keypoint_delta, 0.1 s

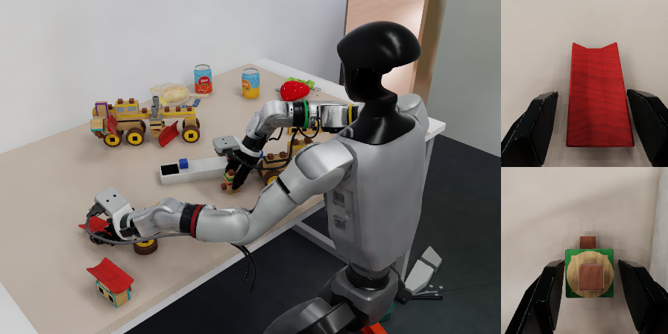R -53 728 1073, -47 87 -16, -35 -1 94, 46. L -328 729 883, -73 51 46, 53 -1 85, 58. Camera 754, 0 54 84, 100 1 0

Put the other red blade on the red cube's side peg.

R500502499503500494499501502 L500500502503500505497500498
